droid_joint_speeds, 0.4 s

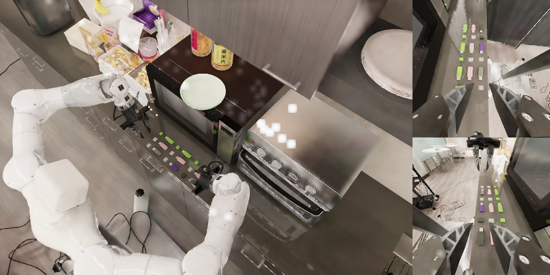R joints 14 -37 -32 -83 65 -3 61, 445 -110 108, -4 77 -63, 100 5 -1, 33. L joints -4 -28 5 -91 -36 26 -72, 435 184 110, 1 -50 -87, -100 -3 1, 32. Camera 123 -486 1242, 37 35 -86, 69 -72 0

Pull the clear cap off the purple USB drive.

[0.00, 0.00, 0.00, -0.01, 0.00, 0.00, 0.00, 0.56, 0.00, 0.00, 0.00, 0.00, 0.00, 0.00, 0.00, 0.57]
